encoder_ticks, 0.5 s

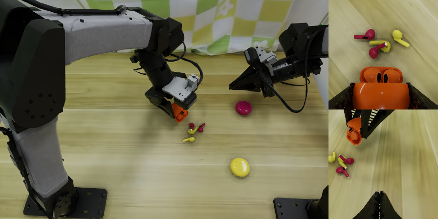R joints 7 109 67 -48 -62 -89, 310 -121 92, -10 88 -46, 99 10 -1, 4. L joints -35 114 84 -63 32 95, 245 35 67, -34 -41 -85, -77 63 1, 49. Camera -32 43 560, 49 5 -87, 5 -100 -3
2123,3286,2813,1502,1337,1037,4,1655,3346,3009,1328,2410,3128,49

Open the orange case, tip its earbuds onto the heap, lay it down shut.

2123,3282,2813,1502,1337,1037,4,1513,3331,3041,1302,2073,2957,5
